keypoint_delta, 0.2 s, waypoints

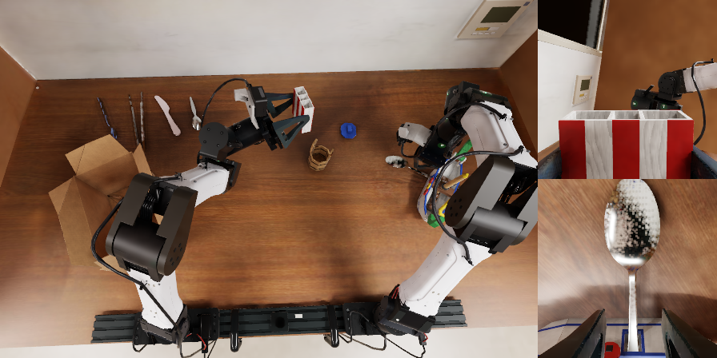R 423 723 337, 3 100 -4, 55 2 84, 35. L 65 511 361, 91 -28 32, 28 -20 -94, 66. Camera 793, 0 93 36, 100 0 0

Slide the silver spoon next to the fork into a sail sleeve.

R500501501504499503499499496 L499496500498499510498497498
